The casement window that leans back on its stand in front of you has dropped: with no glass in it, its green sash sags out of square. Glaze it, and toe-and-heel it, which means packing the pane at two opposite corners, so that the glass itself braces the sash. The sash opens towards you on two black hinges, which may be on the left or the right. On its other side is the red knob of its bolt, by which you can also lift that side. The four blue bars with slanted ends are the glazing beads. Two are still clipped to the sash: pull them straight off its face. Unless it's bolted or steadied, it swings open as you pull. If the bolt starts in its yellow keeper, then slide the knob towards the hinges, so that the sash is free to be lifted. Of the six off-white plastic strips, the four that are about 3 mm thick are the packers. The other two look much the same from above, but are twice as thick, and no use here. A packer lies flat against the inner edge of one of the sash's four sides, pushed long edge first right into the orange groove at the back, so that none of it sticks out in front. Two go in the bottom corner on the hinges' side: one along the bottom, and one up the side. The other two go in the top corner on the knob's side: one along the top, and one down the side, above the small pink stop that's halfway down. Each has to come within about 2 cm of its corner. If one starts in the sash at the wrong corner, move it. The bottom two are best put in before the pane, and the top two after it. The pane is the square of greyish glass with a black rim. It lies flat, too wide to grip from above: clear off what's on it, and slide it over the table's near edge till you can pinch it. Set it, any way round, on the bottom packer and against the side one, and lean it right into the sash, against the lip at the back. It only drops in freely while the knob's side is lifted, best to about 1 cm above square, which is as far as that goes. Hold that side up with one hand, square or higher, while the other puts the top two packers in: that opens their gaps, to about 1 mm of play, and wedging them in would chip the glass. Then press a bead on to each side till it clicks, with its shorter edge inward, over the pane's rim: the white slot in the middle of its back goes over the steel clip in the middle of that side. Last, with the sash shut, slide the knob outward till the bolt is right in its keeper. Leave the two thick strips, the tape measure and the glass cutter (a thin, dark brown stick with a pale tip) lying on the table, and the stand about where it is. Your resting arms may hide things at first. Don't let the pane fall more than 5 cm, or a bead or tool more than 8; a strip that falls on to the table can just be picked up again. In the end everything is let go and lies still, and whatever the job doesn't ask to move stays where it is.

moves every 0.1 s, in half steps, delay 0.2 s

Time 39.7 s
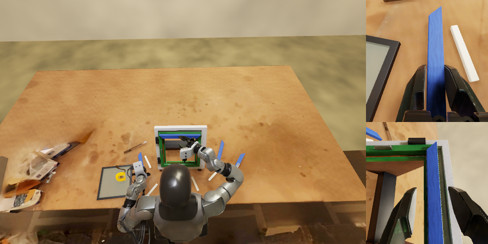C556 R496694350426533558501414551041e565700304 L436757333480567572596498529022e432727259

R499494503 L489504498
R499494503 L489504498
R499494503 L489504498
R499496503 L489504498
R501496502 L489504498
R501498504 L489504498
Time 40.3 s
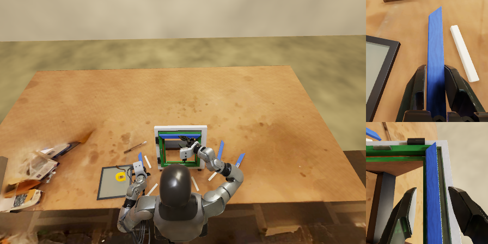C556 R496693350426533558501414550041e565700304 L436757333480567572596498529022e432727259

R501496504 L489504498
R501496504 L489504498
R501496502 L489504498
R501496502 L489504498
R501498504 L491504499
R501498504 L494500500
R501496504 L493500498
R501496502 L495500498
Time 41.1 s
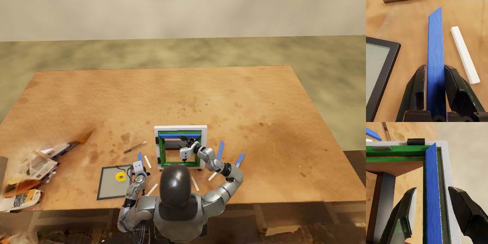C556 R496693350426533558501414550041e565700304 L436757333479566572596498529022e432727259

R501496502 L495500498
R501496502 L495500498
R501498504 L495500498
R501496504 L496500499
R501496504 L495500498
R501496502 L495500498
L496500499
R501496502 L496500499
R501498504 L496500499
R501504516 L496500499500498500524
R501510529 L496500499500498500524
R501514534 L498478501500500500519
R500516532 L498456501
R498514526 L504440501
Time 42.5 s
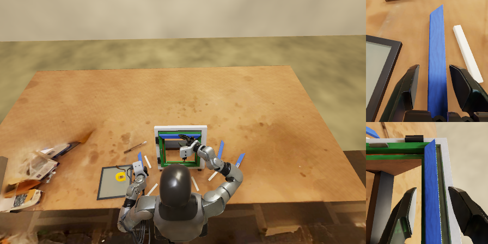C556 R496694353426532559502414550041e564701304 L435758333478567571595499530042e431727259

R498514526 L506434504
R499508515 L506456504
R500502506 L506476504
L503488503
